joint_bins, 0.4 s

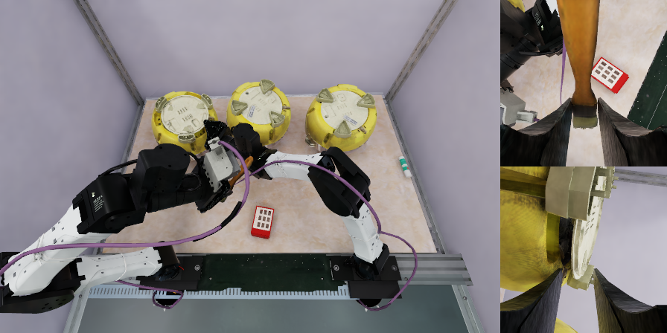R joints 50 126 84 37 -12 -96, 414 188 211, 46 88 -8, -3 11 99, 30. L joints -61 53 77 -56 -2 9, 136 93 333, 44 -72 -53, -89 -44 -14, 24. Camera -109 19 852, 50 3 -87, 1 -100 -4

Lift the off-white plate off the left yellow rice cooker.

129 135 140 123 129 128 84 128 128 128 128 128 128 0
